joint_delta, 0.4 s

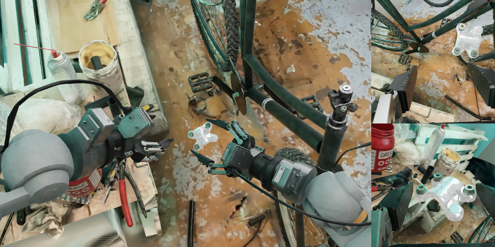R joints 3 35 -36 106 43 -14 -26, 550 17 290, 46 82 -34, 84 -28 46, 74. L joints 105 32 -84 -119 -112 35 -11, 529 97 336, 60 -43 -68, -67 -73 -13, 58. Camera 181 -13 1063, 45 8 -89, 17 -99 0

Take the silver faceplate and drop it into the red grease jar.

R512519493476486513457476 L457544558490493456526501
